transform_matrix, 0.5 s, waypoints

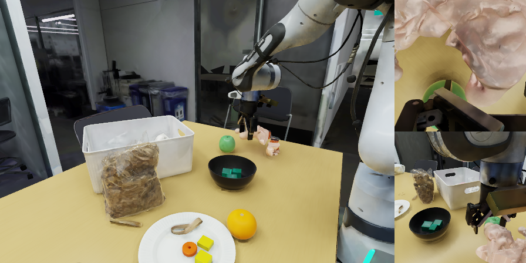R 406 -318 94, 0 0 -100, -63 78 0, 88. Camera 180 581 451, 43 -83 -35, -89 -46 0
matrix: -0.776 -0.631 0.004 0.406 -0.631 0.776 0.000 -0.318 -0.003 -0.003 -1.000 0.094; gripper: 0.088

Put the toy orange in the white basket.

matrix: -0.751 -0.661 -0.014 0.388 -0.660 0.751 -0.018 -0.249 0.023 -0.004 -1.000 0.166
